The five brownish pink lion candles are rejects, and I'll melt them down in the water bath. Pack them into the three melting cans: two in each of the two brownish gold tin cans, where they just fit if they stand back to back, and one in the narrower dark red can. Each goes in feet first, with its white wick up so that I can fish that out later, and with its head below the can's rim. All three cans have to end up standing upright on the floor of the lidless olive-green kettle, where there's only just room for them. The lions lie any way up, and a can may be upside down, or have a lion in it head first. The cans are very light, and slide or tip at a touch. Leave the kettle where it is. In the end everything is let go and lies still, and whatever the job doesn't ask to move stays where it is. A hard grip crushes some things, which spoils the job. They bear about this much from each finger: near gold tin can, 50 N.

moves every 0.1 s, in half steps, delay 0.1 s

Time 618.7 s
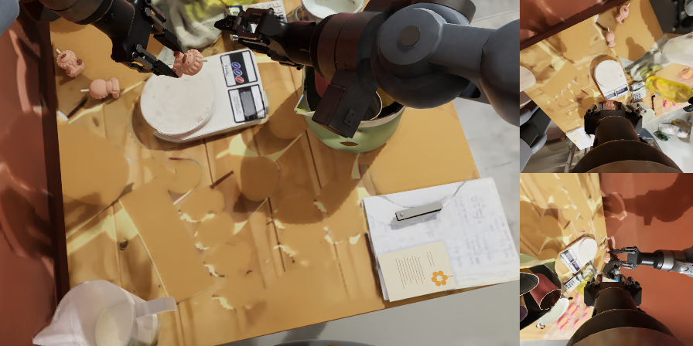C570 R471649353428549549444417503044e599581274 L451666354532595505523487597036e418555268

L525470554508516492490
L513486525502508496490
L505494510
hold
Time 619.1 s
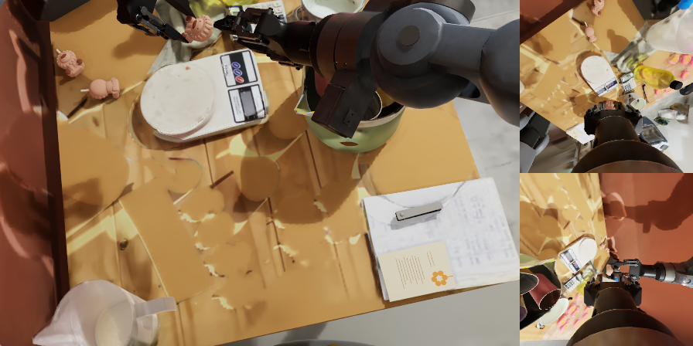C570 R470649353428549549444417502044e599581275 L455661363537593505531482593036e420559274

hold
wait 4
R485508511
R471516520502502500500
R462520526
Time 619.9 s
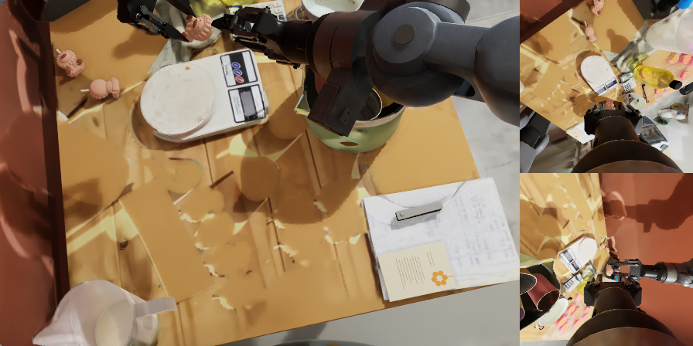C570 R469650354429549550444417502044e597581276 L456661363537593505531482593036e420559274

R462522526
R468518526 Le486504499
R473516522 Le484506499
R485506513502500500492
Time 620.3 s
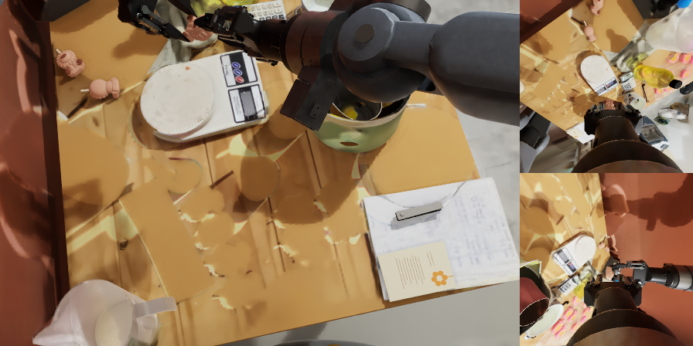C570 R462655359429549550444417502044e590584281 L456661362537593505532482593036e419560274

R496502506502500500492
R498498502502500500484
R498500500500500500484
R498500500500500500484 L498500500500500500514
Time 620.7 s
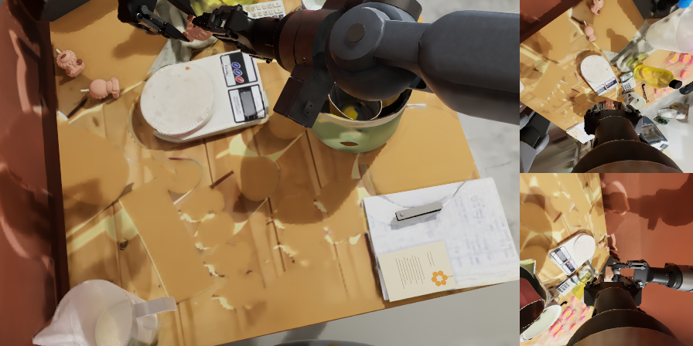C570 R460655360429549551444417501027e589584282 L456661363537593505532482593036e418560274

R500500500500500502487 L500500500500500500513
R521484485500500502488 L486480499500500500510
R544472471500500500492 L472462498500498502500
R582480473487506481492 L443492511500488508500
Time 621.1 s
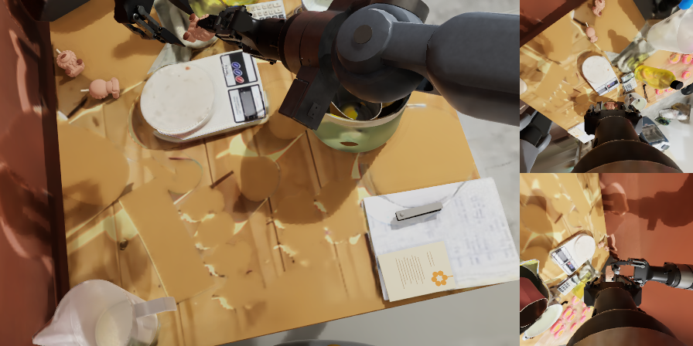C570 R463653359429548551445417502025e591583281 L454659362537593504532483593047e418560274

R609500480474512464492 L421536515497478516500
R624502503469516454490 L405572512491474519500
R633516516463520446490 L407580513491474519500
R635516526463522444490 L407580517493474520506e524528537
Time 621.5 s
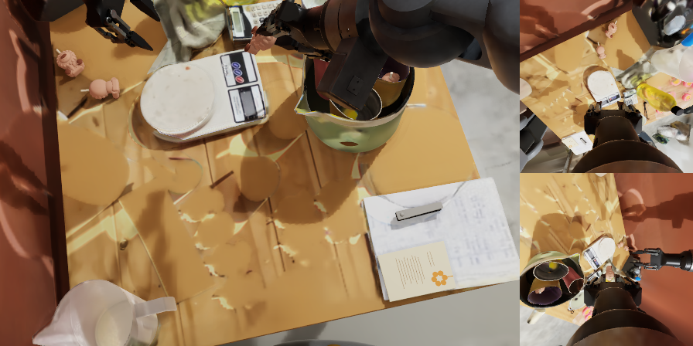C570 R486656355451576542425438523025e594573273 L438667364526596506519489598047e418562276

R633516526463522444490 L407578515493476520506e526532540
R625516525465520448490 L407578517493474522506
R615514527469520452490 L407580517493474520500
R587510523478516465490 L417570515493478518500
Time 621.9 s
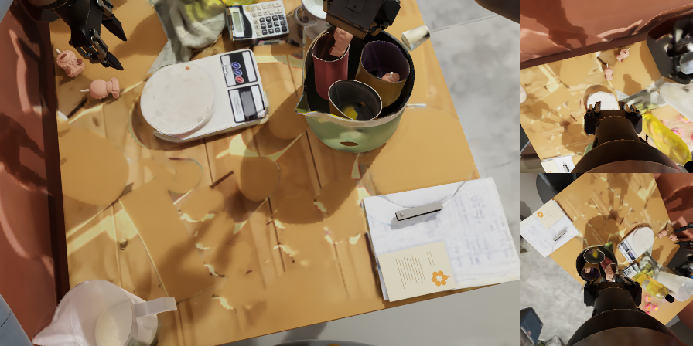C570 R513661357492597521413482546025e580566276 L419683367511599504501496600054e421570283

R559508518485510477490 L425562514493480516500
R529504510493506490490 L445542513495484512500
R508502506 L461530510498490508500
L482512507500496504500
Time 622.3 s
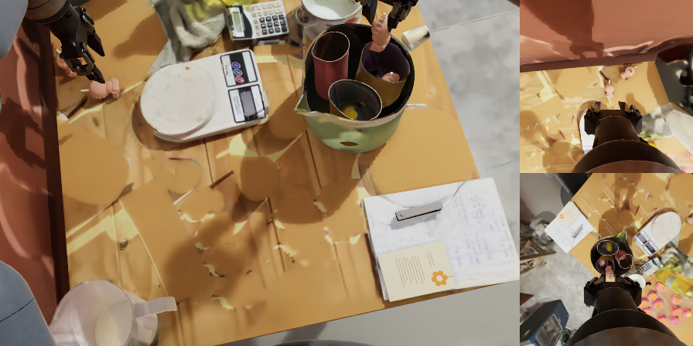C570 R524662359507599512415500553025e572568280 L406695369501600500489500599055e422579290

L494504502
hold
hold
R504522498502502498490 L498522500
R508542496 L500546498500498500500
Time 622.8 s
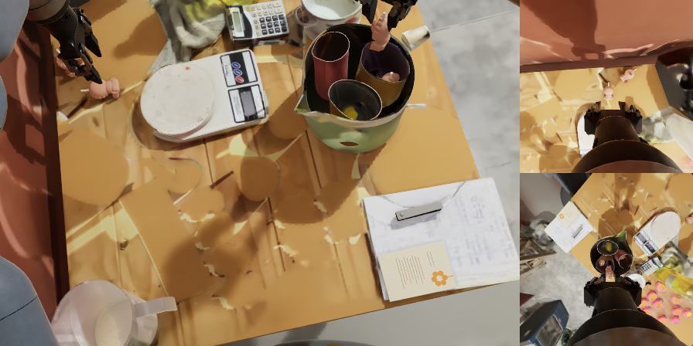C570 R524663360507599513415499553025e572569280 L405697370500600500487500599055e422582291

R506558492 L500564492
R502560496 L502564494
R498560496 L502554496
R498560496 L502546498
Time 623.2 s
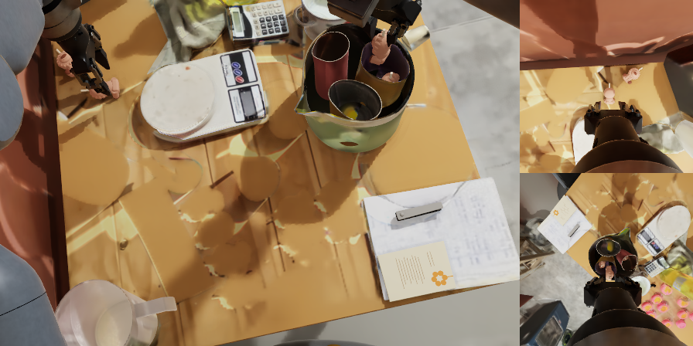C570 R524673359508599513416499554025e572572282 L404708369500600500487500599055e422587293

R498556496 L502524502502498500492
R498552496e513536517 L502508500502500500492
R498544498e517536515 L502500500500500498484
R496540496 L502498502500500498484
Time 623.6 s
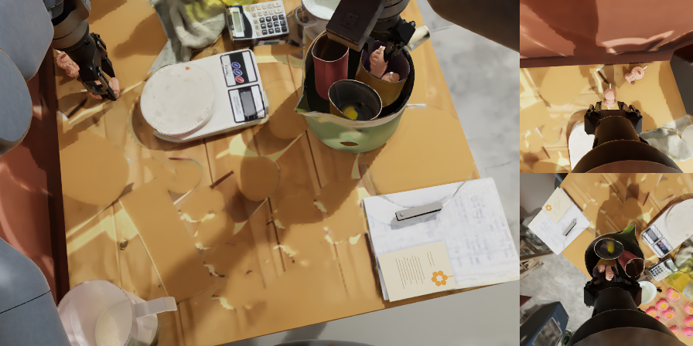C570 R525684359508599513416500554025e573577285 L404713369499600500486500599047e422589294

R498522498500502502514 L500498502500500500484
R500508498500502500506 L502500500500500500484
R500474500 L504474498500500498486
R498446500e515490491 L504448498500498498492
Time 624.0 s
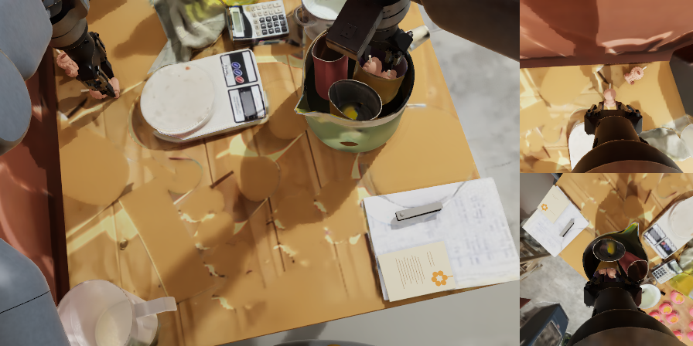C570 R525687358509599512416501555032e575578285 L405712369500600499486501599036e421587293

R490416501508494504500e529474476 L529430486496474492492
R484406499514488509500 L556430467493450484492
R465428484531472520500 L575440454491440477490
R445454475544460529500 L579446449489436475490
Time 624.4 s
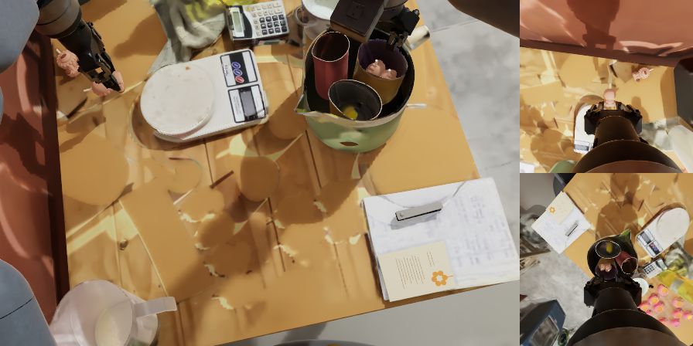C570 R522672359502598522413491549031e581574280 L413699365509600498462505592036e420579289

R443474451544456529505 L579450445489436475490e493438457
R437474448544454529505 L581450445489436475490e499434452
R439472448544454529507 L576450442487436477490
R439472450544454529500 L576452442487436475490
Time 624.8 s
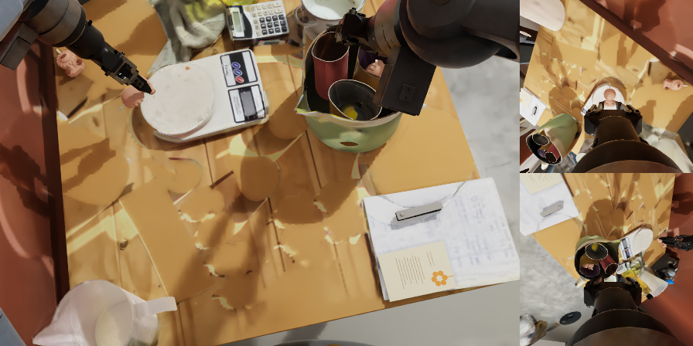C570 R509662354467578553410458506036e604575266 L432687354530595501422524558036e419565278

R441474452544456529505 L578452442489436475490e520430441
R443478453544456529500 L582450441489436475490e550424441
R445480455542458529505 L574454436487436477490
R450482459538462528500 L572456436485434477490
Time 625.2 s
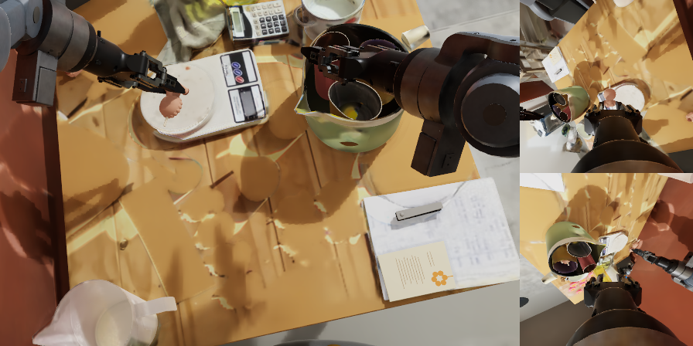C570 R497655346435547559425446461041e617585259 L449677345545588514411544513036e424551266

R464488470529472520500 L574456440487436477490
R477494479519480513500 L573456444489438475490
R487494489510490507500 L560462465492436473490e518460429
L555466483492436473490e496472436
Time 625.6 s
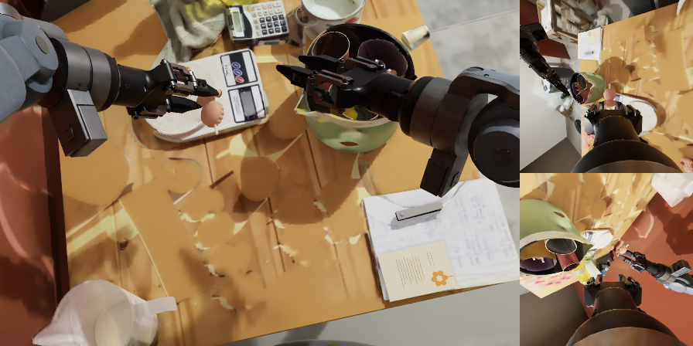C570 R491652342422531554439446442044e620591258 L463668337550581529423557473036e434541254

L553466511496438468490
L546472531502440468490
L529480552504444470490e466504496
L524484562506448470490e435516512
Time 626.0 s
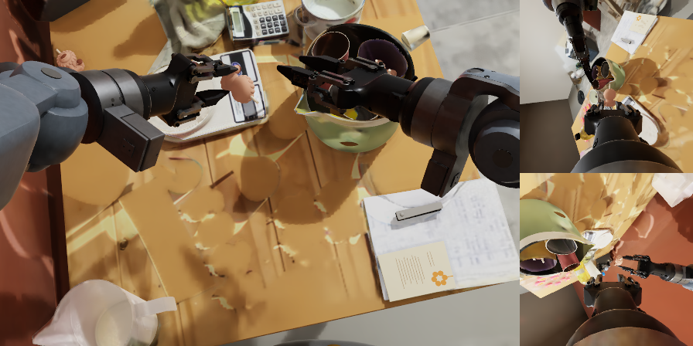C570 R491652342422530554439446442044e620592258 L473661344548569555463572442036e434538247

L517486559506460474490
L516496541503474482490
L504496526503486490490e473514514
L504498508e474508504
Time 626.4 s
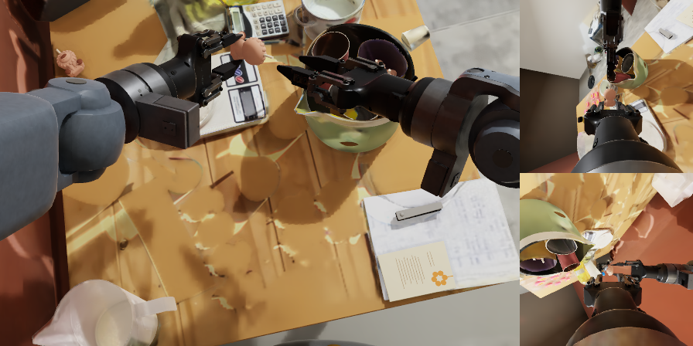C570 R491652342422530554439446442044e620592258 L475659353543561567486577438036e427541250

L500496504
hold
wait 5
R485504515
R468508528500498498500
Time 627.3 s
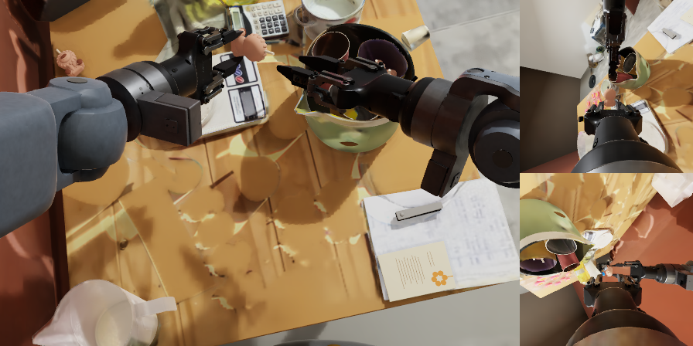C570 R490652343422530554439446442044e619592260 L475659354543560567488578438036e424542250

R460514534
R460516536498498498500 Le468510498
R466518530 Le464512498
R471514524
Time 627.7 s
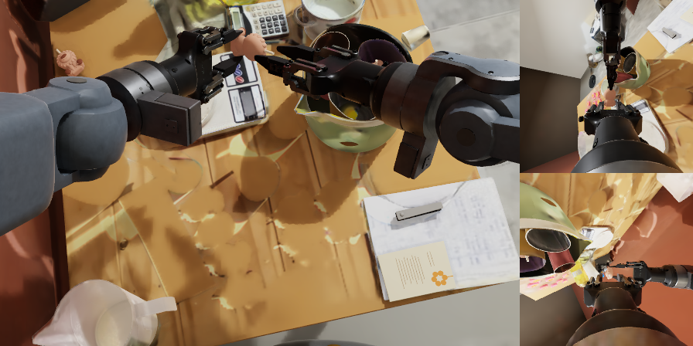C570 R482655349421532553439447441044e612591268 L475658354543560567488578438036e422542250

R485510513500500500492
R496504506500500500492
R500502504500502500484
R500502502500500500484 Le476508499
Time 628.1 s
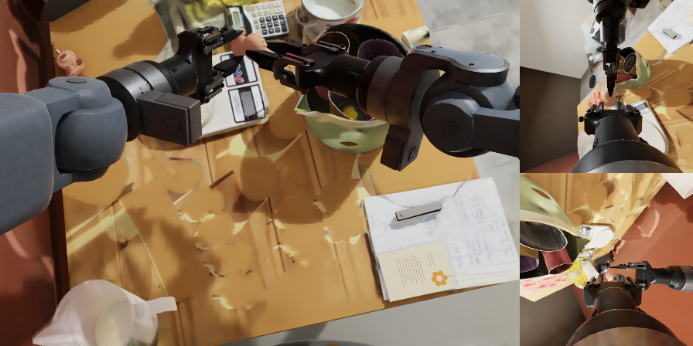C570 R480656351421532553439447441036e610591271 L475658354543560567488578438036e421543250

R498504498498500500484 L500502500500500500522e478508499
R500504498498500500487 L500500500500500500522
R521494485500500500488 L483486483500500504517
R540484470500500500492 L466474468500500506506
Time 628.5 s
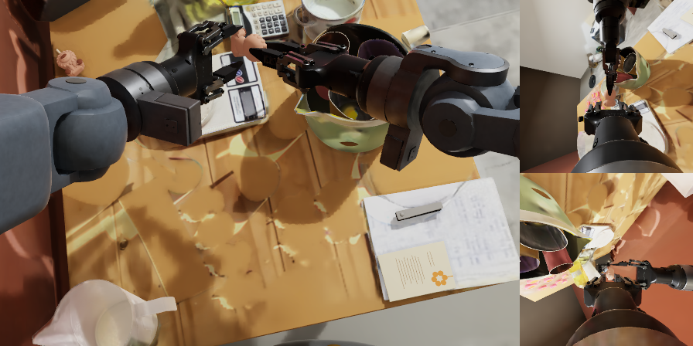C570 R481656350422532553439447441026e611590268 L474658353543561567487577438055e419543249

R558486467483512491492 L430500490495502520500
R564494468467524484492 L403536516490504533500
R551494477459532480490 L385548539492504540500
R543504487453536475490 L383554543490504541500e513514545
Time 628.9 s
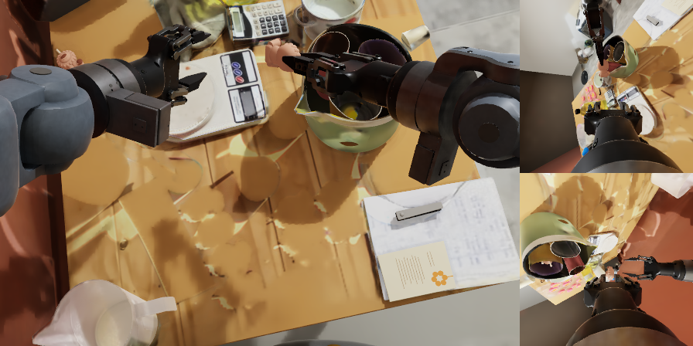C570 R495656345435552556425443466026e615584261 L457663354531572562469569435057e421542247

R537502490454536473490 L383558543489504543500e509520553
R540502498453538475490 L383554547490504541500
R542502500453538475490 L383556543490504541500
R544502505451538475490 L383554545489504543500
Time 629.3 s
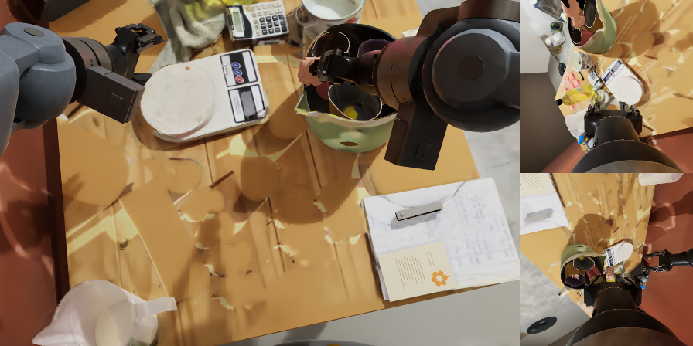C570 R502659341459579547412452504026e607574262 L436673361512582555450553432057e425545257

R544500507451540475490 L383556543489504543500e504542564
R546500509453540475490 L383556543491504544500e492550566
R542502508455538475490 L385558543490502541500
R542506508457538477490 L387558541490504541500
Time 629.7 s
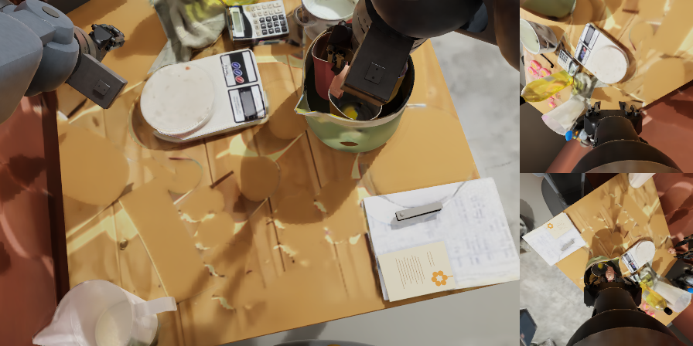C570 R511661339487597521412479542026e591567269 L413685368487587548434529431057e428553270

R531504510469528484490 L391550542492504540500e500562562
R523502511479520489490e447496523 L398546534492502536500e487564553
R512500507488512493490e463488508 L428534528495502524500
R508498508 L451524519497500518500
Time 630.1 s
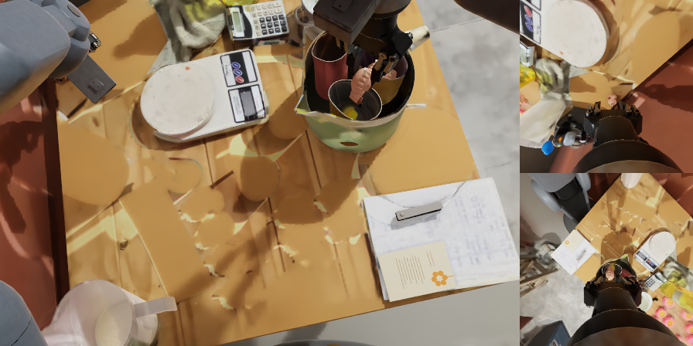C570 R517663339499600500420500560026e579567276 L393695375466584543427505432057e431564282

R504496504 L469510510499500510500
L486504503e480506501
L490498499e478502495
L496498500
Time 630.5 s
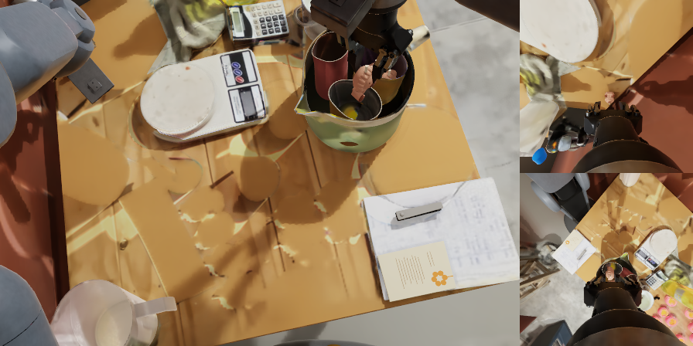C570 R517663340500600500420500561025e577566276 L388698377461582542426500433057e431568285

L498496502
L496498500
hold
hold
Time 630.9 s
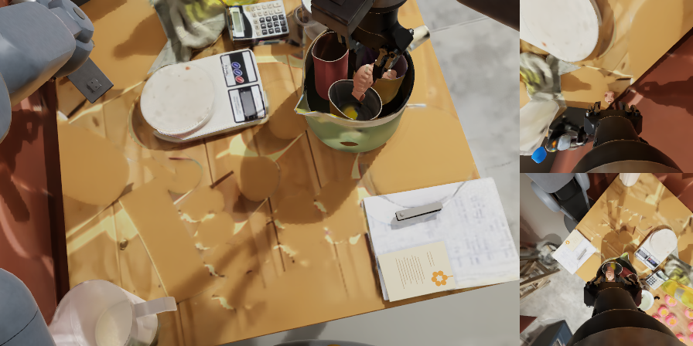C570 R517663340500600500421500561025e578566276 L388697377461582542426500433057e430569285

hold
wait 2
R502522500498498502490 L496524506
R502546500494498504490 L491546510500496500500
R504562498 L487564513
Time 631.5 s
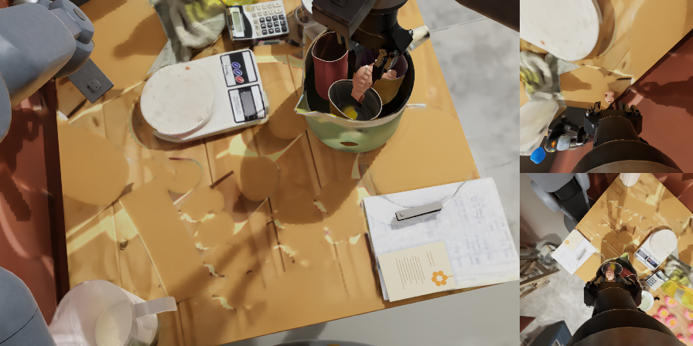C570 R517665340500600499420500560025e578567277 L388700378461582543427500432057e429570286

R502562500 L485562519e474556527
R500562496 L481548521e469548518
R502564494 L481538517
R502560494 L491520514500500500492
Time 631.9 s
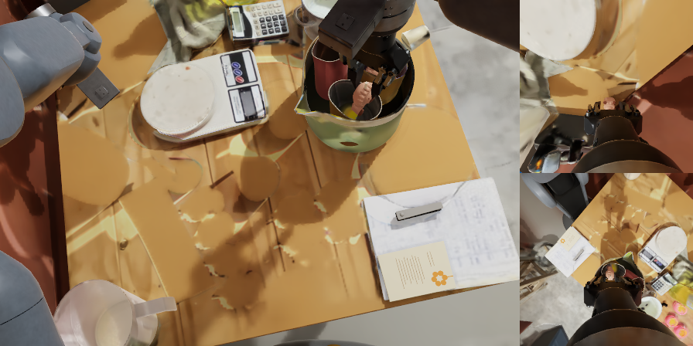C570 R518677340499600498420500560025e578572280 L384711381460582542428500431057e425580291

R502556494 L498510504500500500492
R500548496 L502502502500500500484
R500544496 L502504500500500500484
R498526498500500500514 L500504500500500500484e484504497
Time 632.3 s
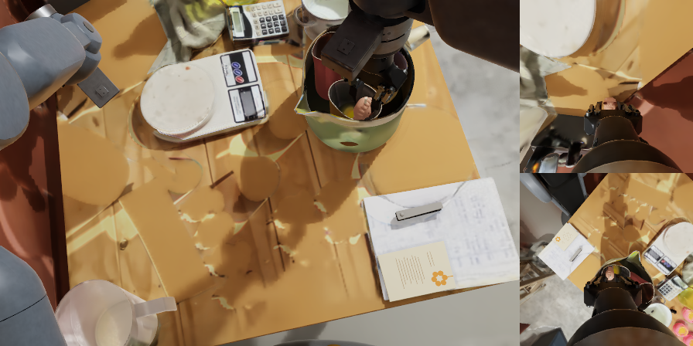C570 R518688340499600497420501560025e578576283 L383712382460582542428500431040e424582292

R500510496500500500506 L500504500500500500484e482504497
R498476500 L502476498500500498485
R498450500 L504450496498502500492
R494420504504500504500e519476477 L531426490500528502492
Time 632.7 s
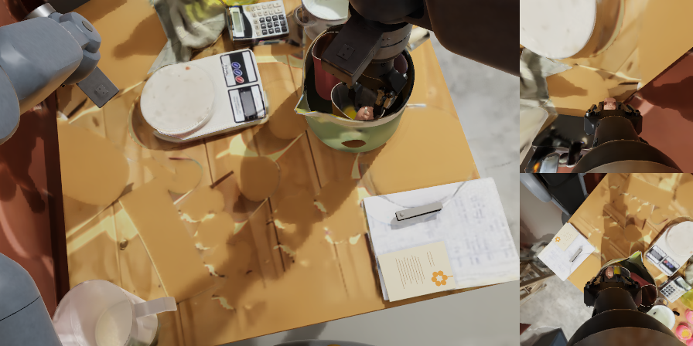C570 R518686339499600497420501560031e579575282 L384710382461582541427500431036e423579290

R494404504504498506500e524470471 L561424482502552502492
R478422507514490531500 L582436461500562502490
R459446512525484556500 L589444455500568502490
R464464500526482562504 L593444453500570502490
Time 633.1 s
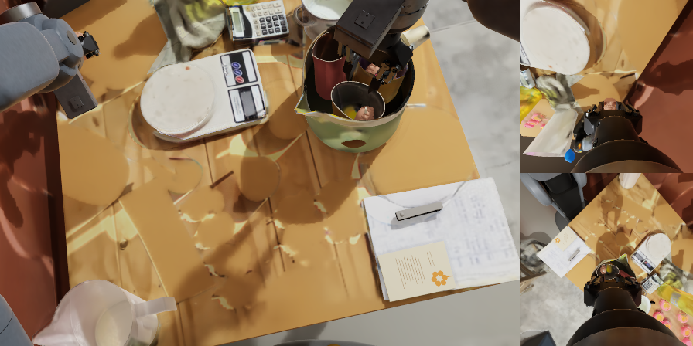C570 R514669342477597507419477555031e591574274 L400694378482581556405499470036e423563278

R456466495527478560500 L591442455500570502490
R456468493525478560505 L592440461502570502490e482454439
R456468497524480562500 L588438465502570502490e479462445
R458468498524480562505 L590438465502570500490
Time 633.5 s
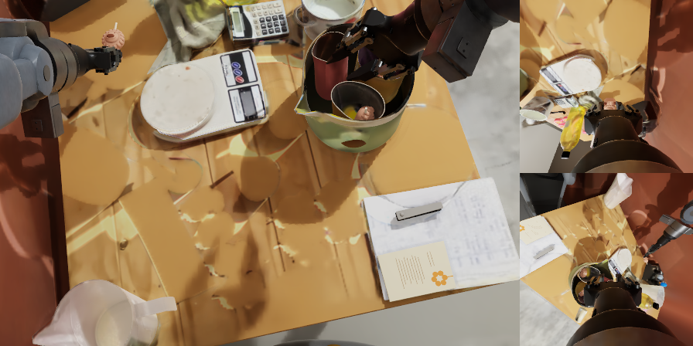C570 R506661343440578518430439536035e610583265 L417684370508581558401498516036e422553268

R458468498524480562500 L590436469504570500490
R460468500524482562505 L588436469504570502490
R462468502525482560500 L588434471506570502490
R466468506523484557500 L590432473506572502490
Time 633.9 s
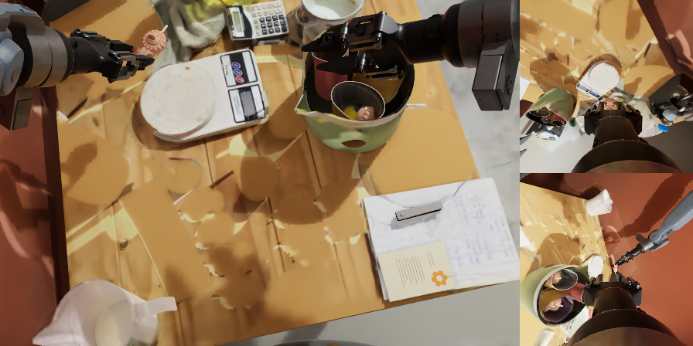C570 R497653344410540519462408512041e620601262 L436672361535581546423497564036e422549261

R467470508521484555500 L592432473506572502490
R478482507516488541500 L591432477506572500490
R486490507510492529500 L592432475506572500490
R494492506505496514500e487508515 L586438477506568502490
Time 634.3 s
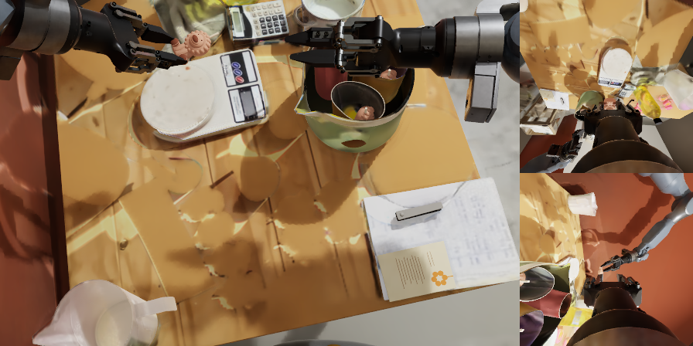C570 R490646344401502511497400494042e618615268 L457658352555581519472496596036e424548261

Re492486508 L583442479506566502490
L563456486504550500490
L542468494504534500490e489514513
L518484499504516500490e484508505
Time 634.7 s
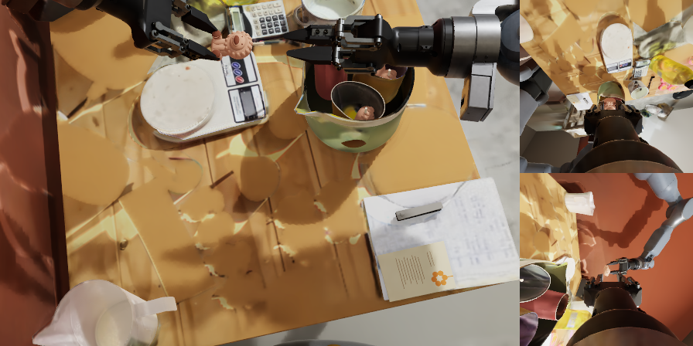C570 R490646345401501510499400494042e617616269 L469650347558582500506495600036e426549265

L510492505504504498490
L502498504
L500496502
L500496502
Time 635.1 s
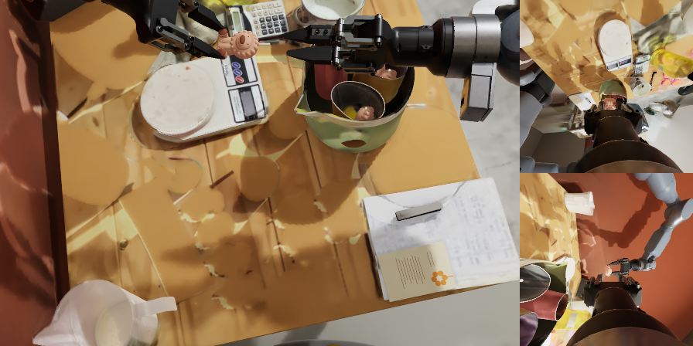C570 R490646345401501510499400494042e617616269 L471649347558582499510494599036e425550265

L500496504
L502498502
hold
hold
hold
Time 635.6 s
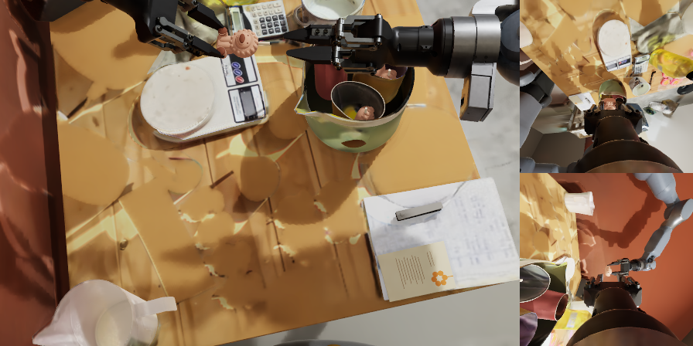C570 R490646345401500510499400494042e616616270 L471649347558582499510493599036e425550265

R482500503502502498500
R461502508502502496500
R450502503
R452502505 Le480506499
R460502506e475480525 Le476508499
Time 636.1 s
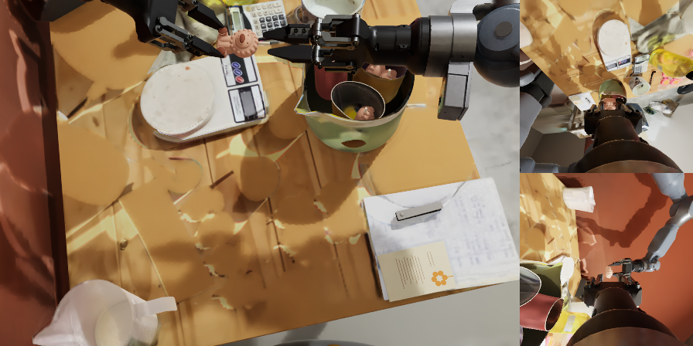C570 R483646346401502511497400493042e613615273 L471649347558582499511493599036e424550265

R466502504e477478521
R482502503500500496492
R496500502500500498492
R502500502500500500484
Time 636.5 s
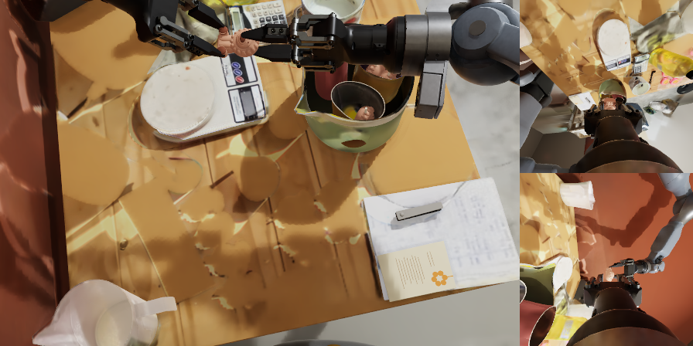C570 R477647347401503511497400493038e609613277 L471648347558581499511493599036e422551265

R500500500500500500484 Le480508501
R500502500500500498484 L500500500500500500522e480508501
R500500498500500500488 L500500500500500500522
R528498496500500500492 L488482501500500500517
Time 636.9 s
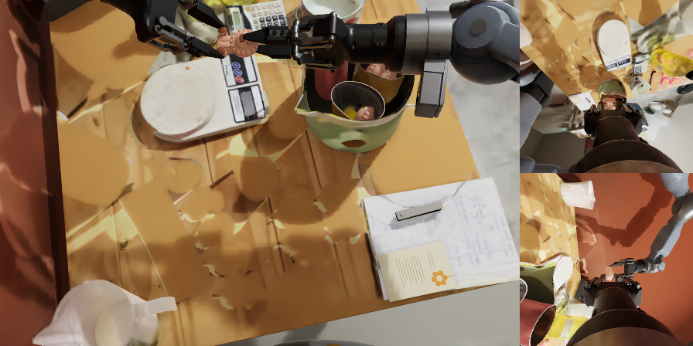C570 R477647347401503511496400493026e610611275 L471648347558581499511493599052e420551264

R554498493500500500492e523480475 L474464502500500500505
R570508496491510477492e537438456 L463466516506498506500
R568518494483514457490 L461480524507496512500
R553506487477516447490 L477492515506498508500
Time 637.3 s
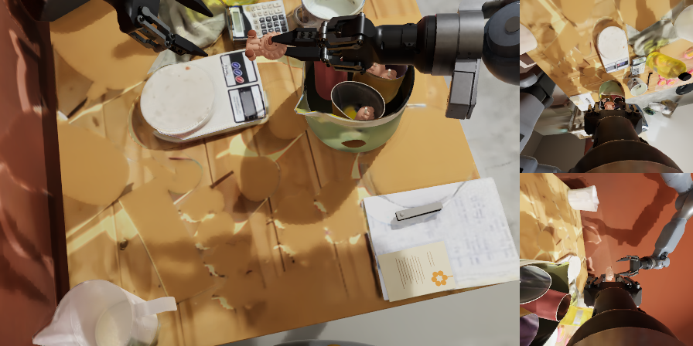C570 R488649347402515516485401499026e614604271 L466644348556583500511492599056e419551263

R539516490473520440490 L490494505
R531514488476518438490 L496496502
R533518490474518436490 L496498500
R535518492474520436490 L496498502
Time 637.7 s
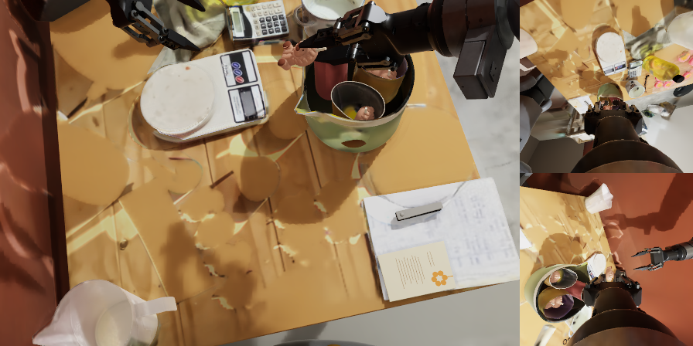C570 R497654345421558521447419524026e611583264 L464643350554584502510491599056e420550263

R538516498474520436490 L496498502e482506499
R540516500474520436490 Le484506499
R540514506476522436490e384444533
R538514506478520439490e383466541
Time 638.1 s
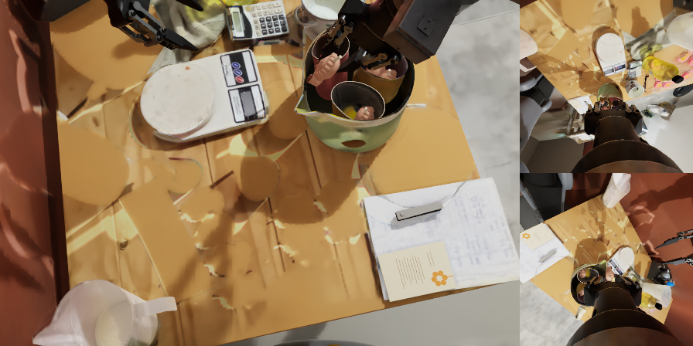C570 R505659343460591514422459547026e592565267 L464643350554584502510491599056e418551262

R534512506477520445490
R524510505482516459490
R519508509488512471490
R512502507495506486490
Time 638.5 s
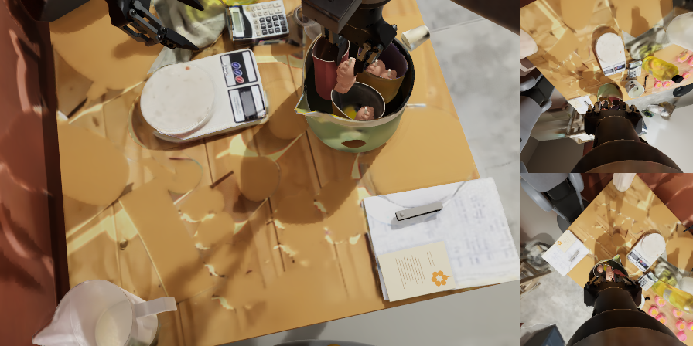C570 R511662343496600502420496560026e571561274 L464643350554584502510491599056e418551262

R504500506
R504498502e506506504
R504498502
hold
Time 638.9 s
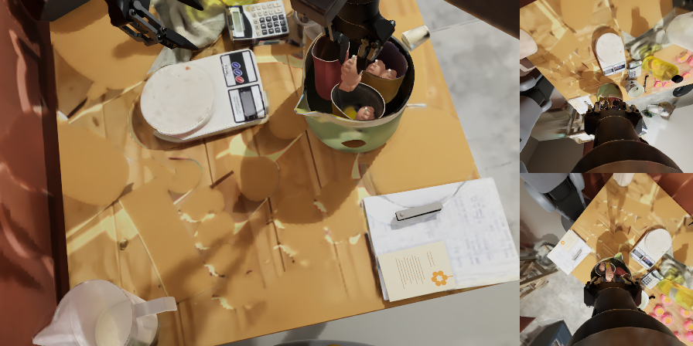C570 R512662344500600500421500561026e568562276 L464643350554584502510491599056e418551262

hold
hold
R506522496498502496490
R510542495498504494490
R506560494
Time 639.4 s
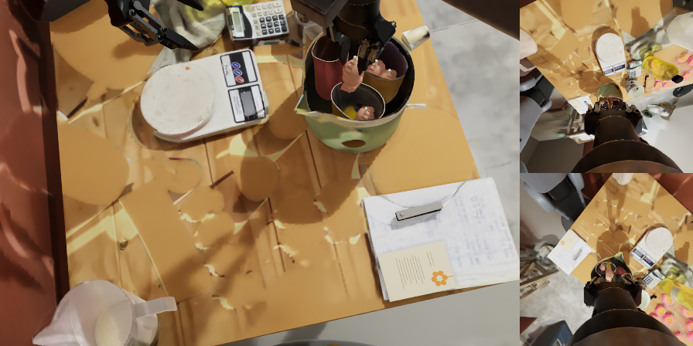C570 R513666343502600500422501563026e568563277 L464643350554584502510491599056e418551262

R502564496
R500564498e512538527
R498564498e516544529
R492560496
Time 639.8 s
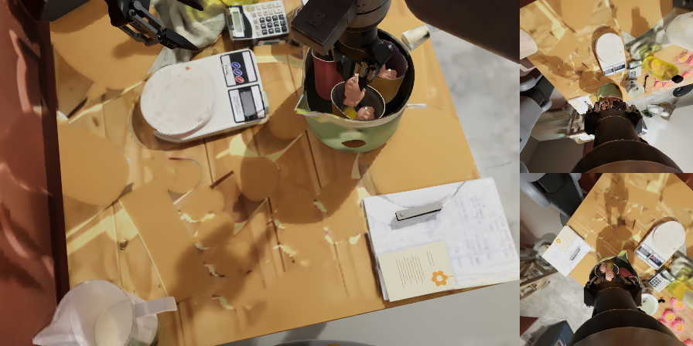C570 R514677344503600500422502563026e568568281 L464643350554584502510491599056e418551262

R494556496
R498548498
R500544498e515538519
R500524498500500500514e519534515
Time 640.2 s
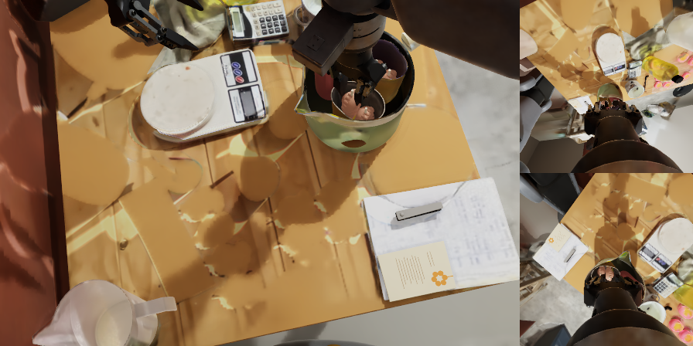C570 R513687344503600500422502563026e569574284 L464643350554584502510491599056e418551262

R498510494498500502506
R498476498
R500452500
R498420504
